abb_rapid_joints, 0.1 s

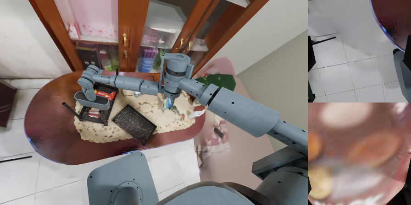R joints 15 111 -7 -31 76 72 84, 628 38 64, 0 0 -100, -48 -88 0, 67. L joints -61 14 23 -117 -92 74 -22, 591 527 336, 16 -11 -98, -31 -95 5, 87. Base. Head -27 68. Camera 339 -22 785, 30 -40 -86, -35 -89 30
T_ROB_R: MoveAbsJ [15.5,110.6,-7.2,-31.4,76.2,71.7,84.2], vmax, fine, tool0;
T_ROB_R: g_MoveTo 66.9;
T_ROB_L: MoveAbsJ [-61.4,13.6,23.3,-116.7,-92.2,74.5,-21.7], vmax, fine, tool0;
T_ROB_L: g_MoveTo 87.4;
Set_base [0.0,0.0,0.0];
Set_head [-27.5,68.0];

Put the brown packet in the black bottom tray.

T_ROB_R: g_MoveTo 32.5;
Set_head [-27.4,68.0];
